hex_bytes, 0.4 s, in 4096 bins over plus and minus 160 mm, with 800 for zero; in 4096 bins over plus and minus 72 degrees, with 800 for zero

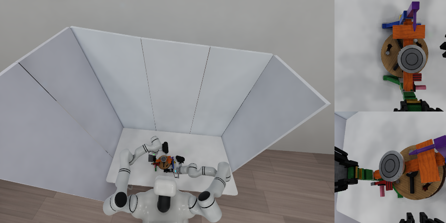R -36 1227 312, -62 77 16, 78 63 0, 17. L -139 1153 400, -13 99 -1, 6 -1 -100, 30. Camera 1334, -1 77 63, 100 2 0

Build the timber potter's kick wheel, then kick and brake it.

800800800800800800BBD80E7FB8858038087FFFFF
